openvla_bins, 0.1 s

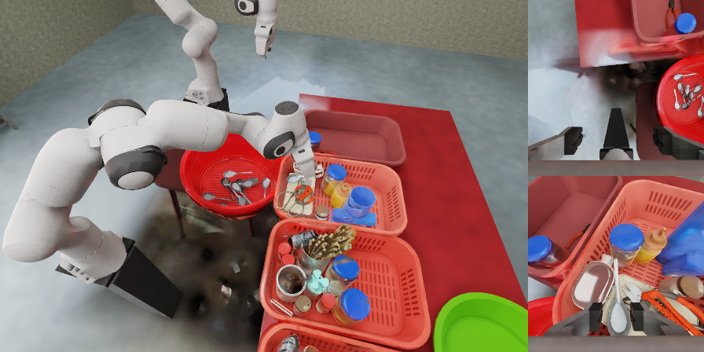R 150 -50 973, 30 53 80, 22 77 -60, 30. L 12 -582 1219, -1 61 80, -28 76 -58, 78. Camera 926, 0 -61 -79

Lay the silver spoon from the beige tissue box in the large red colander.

130 128 130 128 128 128 100 128 128 128 128 128 128 255
